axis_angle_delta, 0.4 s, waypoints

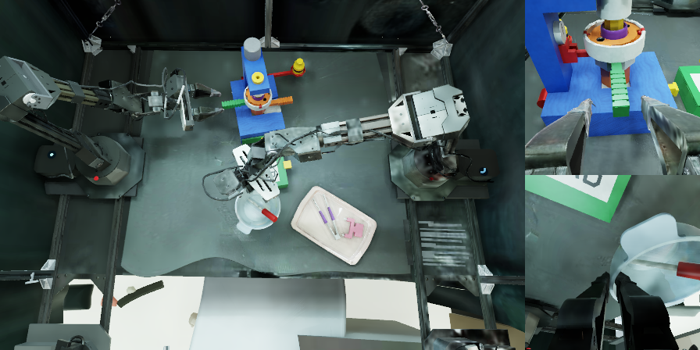R -90 52 115, -21 28 -94, -84 -55 3, 4. L 153 138 129, 19 -95 -25, -98 -20 -1, 41. Camera -300 20 983, 27 -1 -96, 1 -100 1

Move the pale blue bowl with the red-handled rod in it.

right position: -7.6 10.0 -1.3; rotation: 0.09 -0.01 -1.00 21.0; gripper: 0.0
left position: 0.0 0.0 0.0; rotation: -0.61 0.27 0.74 0.1; gripper: 4.0
